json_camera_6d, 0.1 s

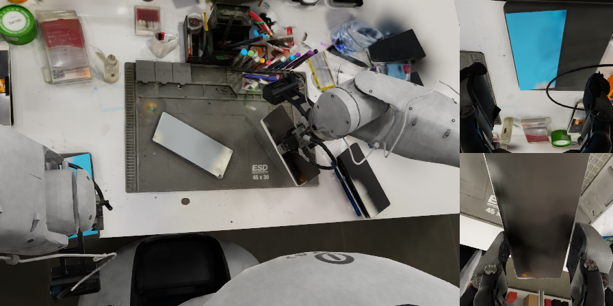R 136 -21 867, -28 24 93, 83 -43 36, 61. L -277 109 675, -28 22 94, -95 9 -30, 89. Camera 856, 28 -22 -93
{"right": {"position": [0.136, -0.021, 0.867], "rotation": [-0.487, -0.870, 0.073, 0.826, -0.433, 0.360], "gripper": 0.061}, "left": {"position": [-0.277, 0.109, 0.675], "rotation": [0.150, 0.971, -0.185, -0.949, 0.089, -0.301], "gripper": 0.089}}

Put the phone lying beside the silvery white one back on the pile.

{"right": {"position": [0.172, -0.011, 0.871], "rotation": [-0.483, -0.872, 0.072, 0.829, -0.430, 0.357], "gripper": 0.045}, "left": {"position": [-0.277, 0.109, 0.675], "rotation": [0.149, 0.971, -0.185, -0.949, 0.089, -0.301], "gripper": 0.090}}
